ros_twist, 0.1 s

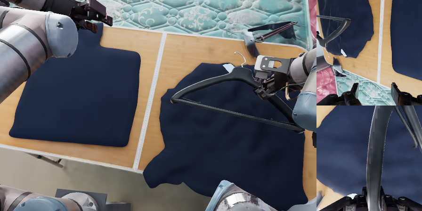R 427 -256 150, 23 22 -95, -72 70 -1, 23. L 517 226 300, 30 -53 -80, 7 84 -53, 61. Camera 77 -2 782, 39 8 -92, 10 -99 -5

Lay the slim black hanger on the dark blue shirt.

right_twist: {linear: {x: -0.101, y: 0.008, z: -0.170}, angular: {x: -0.03, y: 0.00, z: -0.04}}
right_gripper: {position: 0.000}
left_twist: {linear: {x: 0.000, y: 0.000, z: 0.000}, angular: {x: 0.00, y: 0.00, z: 0.00}}
left_gripper: {position: 0.061}
